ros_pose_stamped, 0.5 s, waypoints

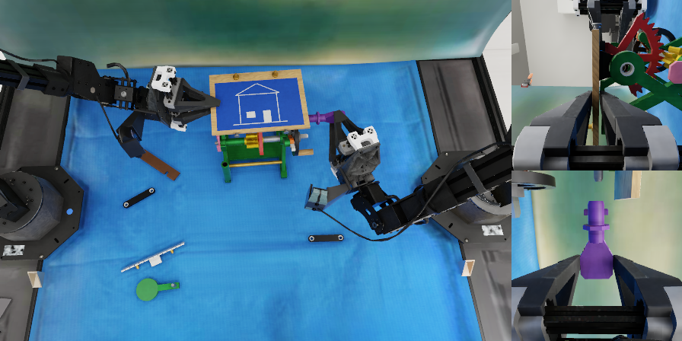R 121 -165 160, 95 31 -1, 1 0 100, 31. L 150 72 188, -20 -98 1, -2 -1 -100, 6. Camera -207 3 771, 36 -1 -93, -3 -100 0
right_pose: {position: {x: 0.1211, y: -0.1650, z: 0.1600}, orientation: {x: 0.419, y: 0.573, z: 0.570, w: 0.413}}
right_gripper: {position: 0.0313}
left_pose: {position: {x: 0.1497, y: 0.0720, z: 0.1879}, orientation: {x: -0.066, y: -0.699, z: 0.707, w: 0.078}}
left_gripper: {position: 0.0058}

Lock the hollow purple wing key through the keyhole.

right_pose: {position: {x: 0.1213, y: -0.1650, z: 0.1600}, orientation: {x: 0.419, y: 0.573, z: 0.570, w: 0.413}}
right_gripper: {position: 0.0187}
left_pose: {position: {x: 0.1484, y: 0.0712, z: 0.1855}, orientation: {x: -0.075, y: -0.697, z: 0.710, w: 0.069}}
left_gripper: {position: 0.0000}
